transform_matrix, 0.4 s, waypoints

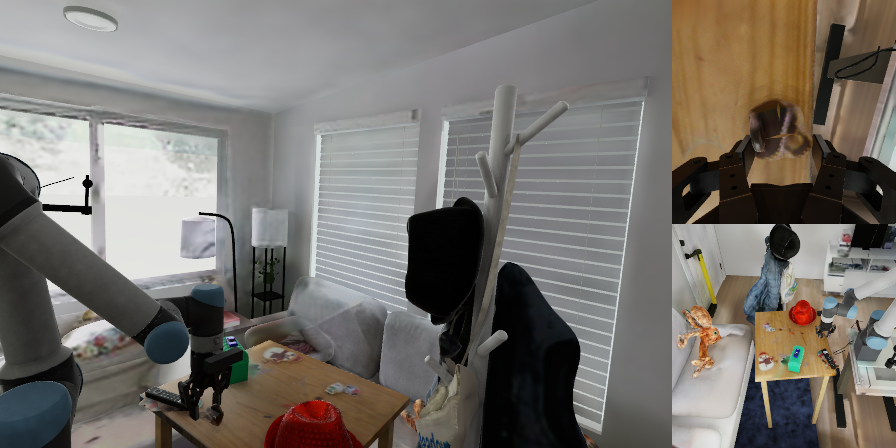R 334 46 56, -1 0 -100, -99 -16 1, 51. Camera -48 -754 608, 71 70 -10, 71 -70 5
matrix: 0.156 -0.988 -0.012 0.334 -0.988 -0.156 -0.003 0.046 0.001 0.012 -1.000 0.056; gripper: 0.051

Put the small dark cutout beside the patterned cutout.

matrix: 0.135 -0.991 -0.003 0.315 -0.991 -0.135 -0.005 0.082 0.005 0.003 -1.000 0.021; gripper: 0.050
